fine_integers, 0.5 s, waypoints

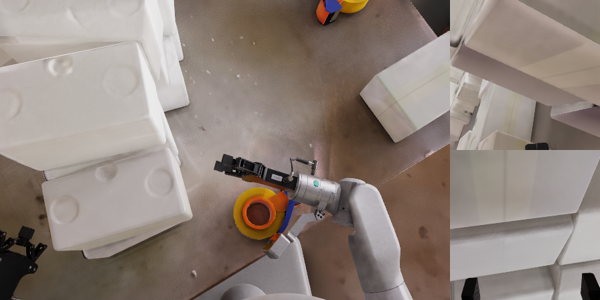R 333 1 234, 43 88 18, -8 -17 98, 71. L 277 375 234, 87 -49 -10, -33 -42 -84, 0. Camera 190 29 997, 22 -4 -98, -19 -98 0
33339,119,23381,4100,17669,21309,7060,27699,37532,23424,-15281,14545,-18578,0

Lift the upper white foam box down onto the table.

31627,4290,23358,-1650,18028,19866,7060,28630,35434,23557,-12947,17876,-17169,0
